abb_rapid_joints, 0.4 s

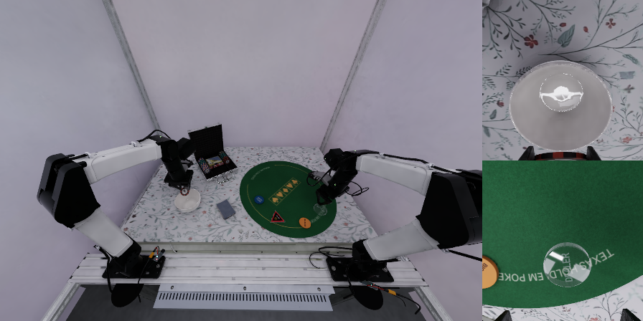R joints 8 81 57 -62 -3 -23, 239 -360 91, 6 4 -100, 51 -86 -1, 79. L joints -28 92 77 -71 -2 -26, 267 268 130, 8 0 -100, -3 -100 -1, 37. Camera -162 2 651, 77 2 -64, 1 -100 -1
T_ROB_R: MoveAbsJ [8.1,81.4,56.8,-62.0,-2.5,-22.9], vmax, fine, tool0;
T_ROB_R: g_MoveTo 78.9;
T_ROB_L: MoveAbsJ [-28.0,92.2,76.7,-70.6,-2.4,-25.9], vmax, fine, tool0;
T_ROB_L: g_MoveTo 37.2;

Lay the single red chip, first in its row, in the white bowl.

T_ROB_R: g_MoveTo 79.8;
T_ROB_L: MoveAbsJ [-28.2,91.8,75.4,-71.8,-1.3,-25.1], vmax, fine, tool0;
T_ROB_L: g_MoveTo 26.6;
